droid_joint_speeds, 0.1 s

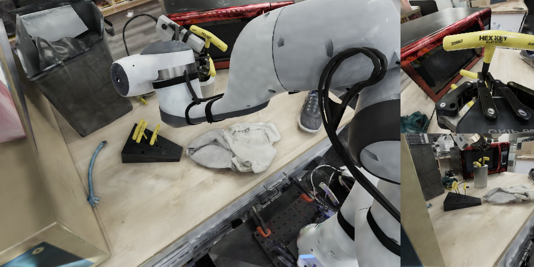R joints 36 12 -13 -111 -64 102 -53, 614 20 259, 31 -85 -42, -95 -29 -12, 13. Camera 110 383 760, 46 -31 -83, -57 -82 0

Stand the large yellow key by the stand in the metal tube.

[-0.01, 0.09, 0.00, 0.00, 0.03, 0.08, 0.07, 1.00]
